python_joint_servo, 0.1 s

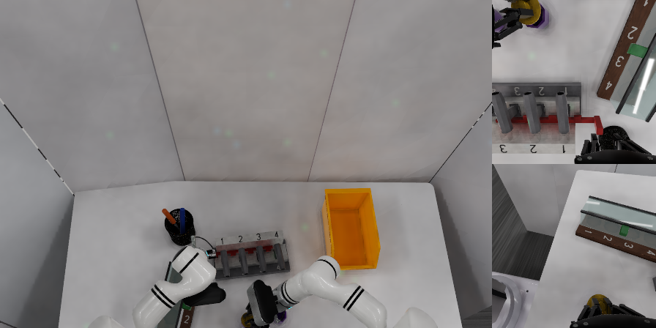R joints 49 113 -117 -66 -111 -72 118, 284 42 79, -12 49 -87, 97 23 0, 13. L joints -48 -104 110 78 149 85 -50, 454 171 119, 37 3 -93, -9 100 0, 22. Camera 56 58 1359, 48 -2 -88, -3 -100 0
right.servo_j([0.848, 1.965, -2.046, -1.153, -1.943, -1.253, 2.058])
right.gripper.move(0.013)
left.servo_j([-0.843, -1.808, 1.920, 1.366, 2.608, 1.479, -0.869])
left.gripper.move(0.022)

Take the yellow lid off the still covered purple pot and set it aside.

right.servo_j([0.868, 1.929, -2.027, -1.229, -1.929, -1.301, 2.115])
right.gripper.move(0.000)
left.gripper.move(0.023)
